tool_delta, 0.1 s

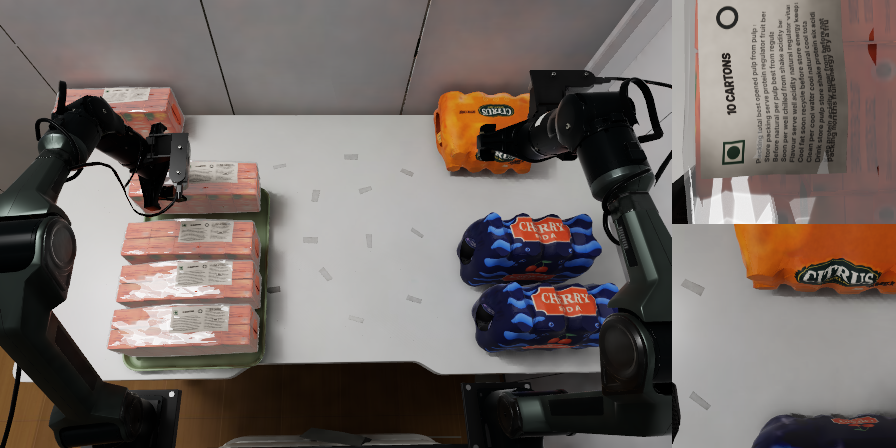R 306 601 405, 0 90 43, 100 -1 1, 100. L -280 742 412, 32 94 9, 6 7 -100, 69. Camera 862, 2 92 40, 100 -2 0

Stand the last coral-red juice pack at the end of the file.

R500500500500500500499 L497526505488504499459
